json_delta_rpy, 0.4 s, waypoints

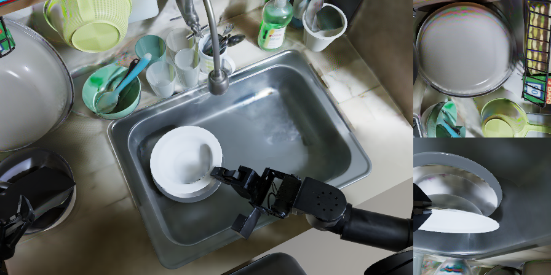R 390 -116 -3, 69 51 -52, 42 30 86, 4. L 462 329 257, 93 -27 -27, -27 -96 2, 107. Camera 154 22 987, 32 -15 -94, -41 -91 0

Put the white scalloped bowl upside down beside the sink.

{"right": {"position": {"x": -15.5, "y": -93.0, "z": 69.4}, "rotation": {"roll": 16.7, "pitch": 12.8, "yaw": -8.9}, "grip": 0.00}}
